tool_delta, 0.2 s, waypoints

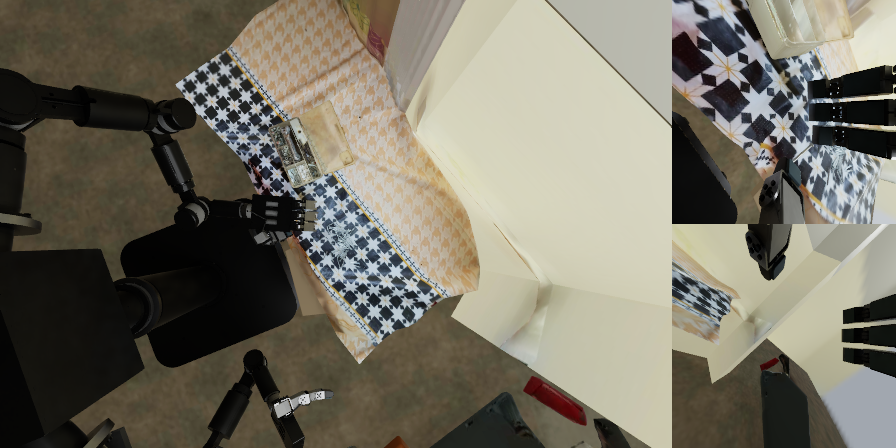R -2 1005 -467, 86 39 34, -38 3 93, 114, tips -112 -40 144, -161 -174 131, -136 -196 131, -109 -214 123. L -121 1170 40, 17 99 -2, 83 -13 54, 38, tips -111 64 132, -109 112 126, -82 127 125, -58 146 123. Camera 1200, 0 100 4, 100 0 0

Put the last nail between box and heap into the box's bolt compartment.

R500500500500500500500t500500500i501501500m501501500r500500500 L497523493500499501499t500500500i500500500m500500500
